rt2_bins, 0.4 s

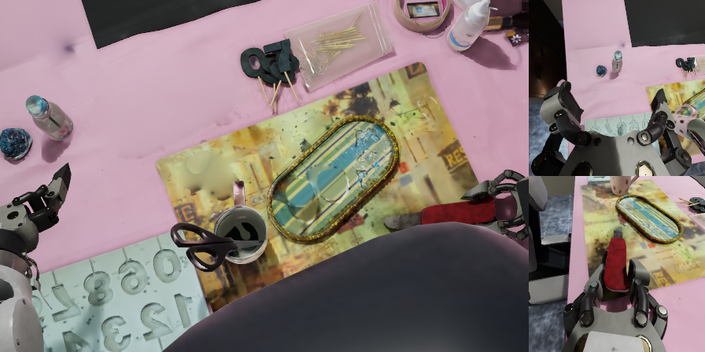R 216 -331 34, 23 89 -38, 97 -23 4, 40. L 455 231 217, 79 -15 -59, -15 -99 4, 121. Camera 183 12 1005, 20 -8 -98, -38 -93 0

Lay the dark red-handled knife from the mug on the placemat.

0 129 128 128 130 128 128 118 128 128 128 128 128 128 0
